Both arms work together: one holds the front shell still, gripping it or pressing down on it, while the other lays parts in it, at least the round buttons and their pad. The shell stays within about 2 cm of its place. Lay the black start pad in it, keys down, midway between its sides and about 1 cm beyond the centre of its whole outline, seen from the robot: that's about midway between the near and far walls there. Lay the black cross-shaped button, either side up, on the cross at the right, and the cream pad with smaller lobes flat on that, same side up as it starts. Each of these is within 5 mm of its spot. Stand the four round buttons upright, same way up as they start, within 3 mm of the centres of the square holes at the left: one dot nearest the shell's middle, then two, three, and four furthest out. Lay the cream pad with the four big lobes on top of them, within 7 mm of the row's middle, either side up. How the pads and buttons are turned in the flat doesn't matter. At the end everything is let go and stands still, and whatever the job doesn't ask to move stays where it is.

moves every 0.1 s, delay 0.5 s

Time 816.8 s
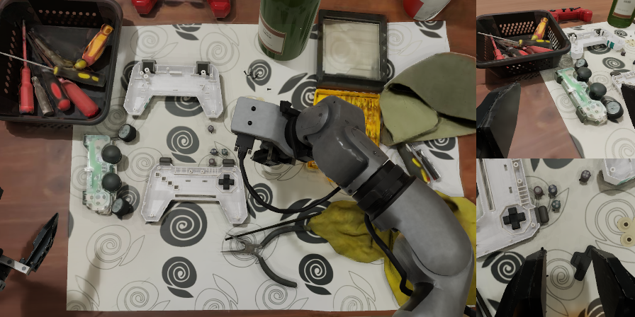C578 R508692296454589507526506596034e551643255 L431674270538529588592496462080e441683202

R506502502
R505501501
R504501501
R505501501
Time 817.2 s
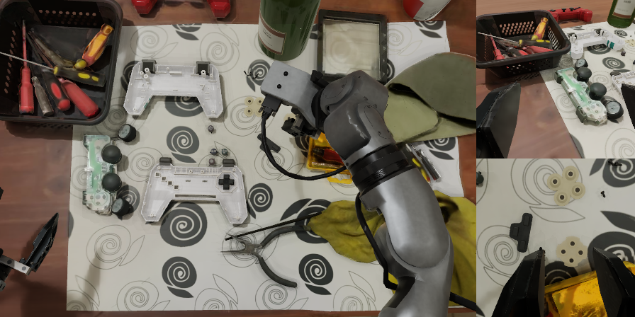C578 R519696306465592515543502590036e546642256 L431674270538529588592496462080e441683202

R503500500
hold
hold
hold
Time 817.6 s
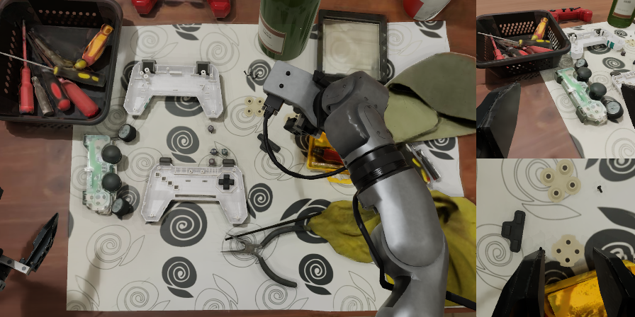C578 R520697306465593515544502590036e545643256 L431674270538529588592496462080e441683202

hold
hold
hold
R500508500
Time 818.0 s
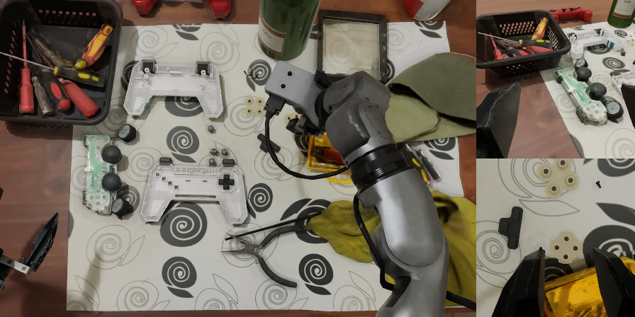C578 R521697306466593515545501589036e545643256 L431674270538529588592496462080e441683202

R499517500
R499520499
R501519499
R501511500
R500506500
R501504499
R500503499
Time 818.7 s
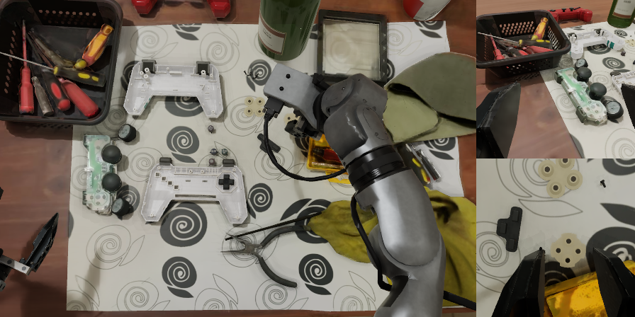C578 R520700306466593515544502590036e544644256 L431674270538529588592496462080e441683202

R500503499
R500503499
R500503499
R500502498
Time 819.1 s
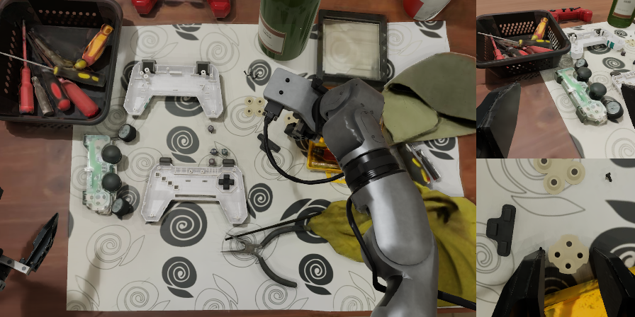C578 R521703306466593516545501590036e543646256 L431674270538529588592496462080e441683202

R499502498
R500502498500500500487
R500502499500500500487
R500502498499500501493
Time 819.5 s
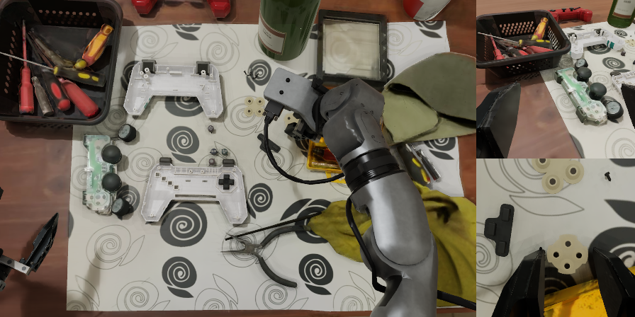C578 R521703306466593516545501590036e543646256 L431674270538529588592496462080e441683202

R500502498499500501493
R499502498499500501493
R499492498
R499482498
